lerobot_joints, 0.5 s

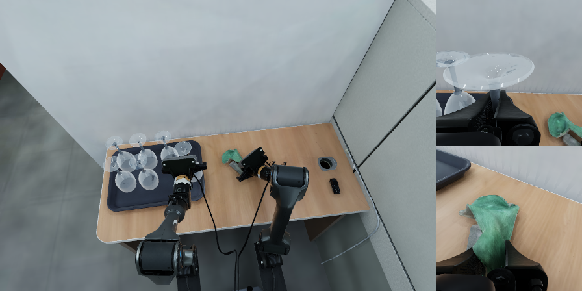R joints -17 108 -33 -63 -40 22, 368 -114 24, 66 44 -61, 56 -83 1, 25. L joints -10 72 -21 -5 -30 -3, 351 117 185, 96 -9 -28, -6 -99 12, 7. Camera -173 26 1047, 54 -4 -84, -11 -99 -3
{"right_j1.pos": -17.2, "right_j2.pos": 108.1, "right_j3.pos": -32.7, "right_j4.pos": -63.4, "right_j5.pos": -40.4, "right_j6.pos": 22.2, "right_grip.pos": 25, "left_j1.pos": -9.5, "left_j2.pos": 72.3, "left_j3.pos": -20.6, "left_j4.pos": -5.4, "left_j5.pos": -30.1, "left_j6.pos": -3.1, "left_grip.pos": 7}

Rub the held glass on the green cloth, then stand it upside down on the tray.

{"right_j1.pos": -16.6, "right_j2.pos": 107.8, "right_j3.pos": -32.7, "right_j4.pos": -63.0, "right_j5.pos": -39.3, "right_j6.pos": 22.2, "right_grip.pos": 0, "left_j1.pos": -8.8, "left_j2.pos": 81.3, "left_j3.pos": -17.1, "left_j4.pos": -33.1, "left_j5.pos": -50.9, "left_j6.pos": 16.8, "left_grip.pos": 0}
